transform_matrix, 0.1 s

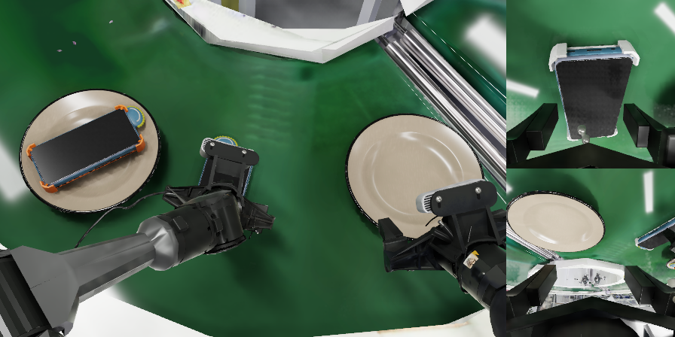R 278 -196 192, 62 27 -74, -40 92 -1, 83. L 311 80 52, 44 6 -90, 9 99 12, 69. Camera 11 8 871, 41 3 -91, 14 -99 3
right matrix: -0.676 -0.403 0.617 0.278 -0.301 0.915 0.267 -0.196 -0.673 -0.005 -0.740 0.192; gripper: 0.083
left matrix: -0.894 0.094 0.438 0.311 0.135 0.989 0.063 0.080 -0.428 0.115 -0.897 0.052; gripper: 0.069

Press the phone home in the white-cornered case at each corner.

right matrix: -0.676 -0.403 0.617 0.278 -0.301 0.915 0.267 -0.197 -0.672 -0.005 -0.740 0.192; gripper: 0.084
left matrix: -0.892 0.103 0.440 0.299 0.154 0.985 0.081 0.078 -0.425 0.140 -0.894 0.054; gripper: 0.027
